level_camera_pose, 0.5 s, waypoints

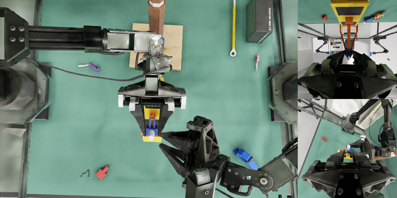R 19 541 -2, -82 49 31, 3 -50 86, 23. L -8 580 29, -3 50 -87, 100 -1 -4, 26. Camera 795, -3 98 17, 100 3 0
R505635250418549531503450586023 L498645257497550413600499496026

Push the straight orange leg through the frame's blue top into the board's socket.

R507635250418549531503450587024 L498646256497552415600499496013
